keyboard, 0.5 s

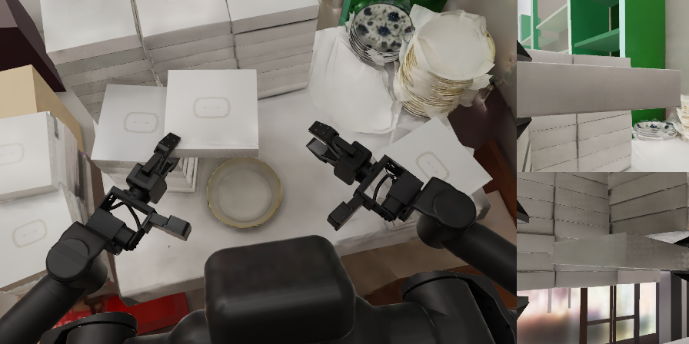R 115 819 404, -75 4 66, -4 -100 2, 64. L -175 831 387, 48 3 88, -2 100 -2, 43. Camera 1103, 0 93 37, 100 0 0

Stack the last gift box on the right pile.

R> d33 r5 w5 i2 e3 j2 z16 L> d125 w21 x21
